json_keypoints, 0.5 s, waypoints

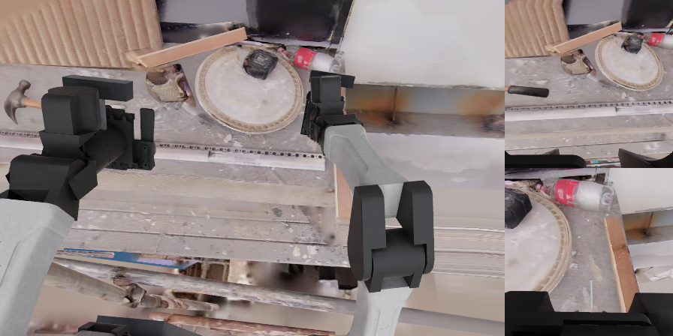R 533 -151 65, 71 -7 -70, -10 -100 0, 30. L 340 217 240, 76 -3 -65, -4 -100 0, 74. Camera 24 -22 813, 46 2 -89, 8 -100 1
{"right": {"points": [448.0, -143.0, 149.2, 535.3, -126.4, 64.8, 530.3, -176.1, 64.7]}, "left": {"points": [248.8, 220.9, 317.6, 338.2, 169.8, 240.1, 342.3, 263.7, 239.9]}}

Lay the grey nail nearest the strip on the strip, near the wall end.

{"right": {"points": [469.3, -148.6, 91.6, 556.6, -128.6, 8.0, 553.3, -178.5, 7.5]}, "left": {"points": [248.8, 220.9, 317.4, 338.1, 169.8, 239.9, 342.2, 263.7, 239.6]}}
